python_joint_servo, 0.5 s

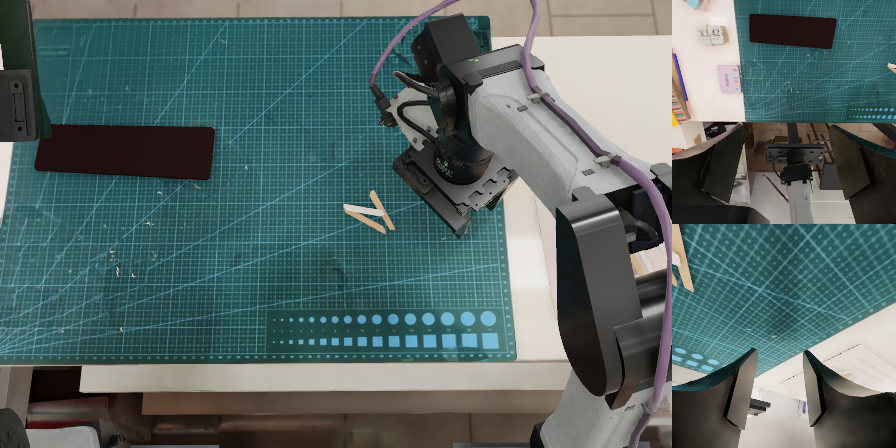R joints 17 106 71 -54 0 -24, 290 -156 36, 1 1 -100, 65 -76 0, 46. L joints 12 86 111 -88 6 9, 273 275 306, 45 -1 -89, 1 -100 2, 87. Camera -6 -10 850, 33 1 -94, -1 -100 -1
right.servo_j([0.295, 1.857, 1.242, -0.943, -0.006, -0.412])
right.gripper.move(0.046)
left.servo_j([0.209, 1.502, 1.932, -1.540, 0.103, 0.164])
left.gripper.move(0.087)

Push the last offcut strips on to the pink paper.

right.servo_j([0.490, 2.006, 1.469, -1.036, -0.004, -0.318])
right.gripper.move(0.052)
